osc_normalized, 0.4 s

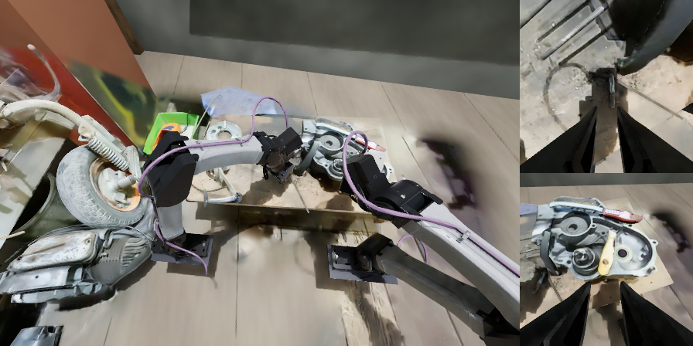R 220 -263 178, 69 -19 -70, -26 -97 1, 38. L 287 -30 76, 28 -20 -94, -58 -82 0, 26. Camera -81 -17 720, 48 9 -87, 9 -99 -5

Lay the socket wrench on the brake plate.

[0.000, 0.000, 0.000, 0.000, 0.000, 0.000, 0.15, 0.002, -0.047, -0.186, 0.010, 0.010, 0.018, 0.41]
